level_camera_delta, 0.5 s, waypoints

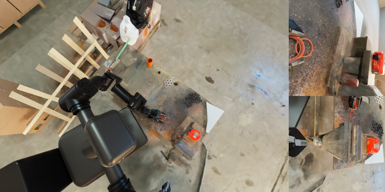R 138 799 -373, 38 80 46, 77 0 -64, 0. L 161 997 32, 82 50 -28, -32 0 -95, 47. Camera 1034, 0 98 22, 100 0 0

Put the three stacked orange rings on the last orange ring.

R500500500 L514503495500500500457
